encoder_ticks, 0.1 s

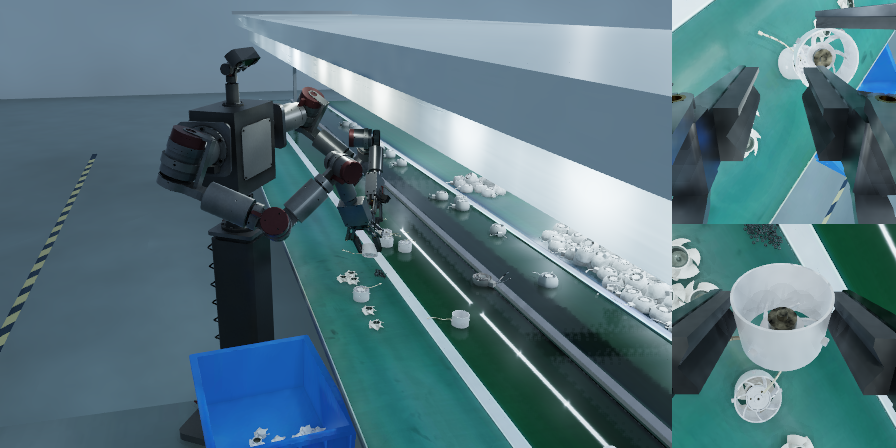R joints 160 -85 -115 -68 45 102 -43, 435 -42 140, 20 40 -90, 98 0 22, 50. L joints 32 82 -44 -90 -54 78 -70, 425 33 170, 17 -63 -76, -13 -78 61, 25. Camera 934 -1742 871, -32 88 -34, 94 34 0
3870,1078,744,1275,2563,3212,1560,50,2411,2981,1546,1024,1439,2934,1248,25

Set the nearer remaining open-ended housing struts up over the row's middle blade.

3860,1069,768,1275,2537,3220,1542,44,2410,2996,1556,1045,1448,2921,1247,26
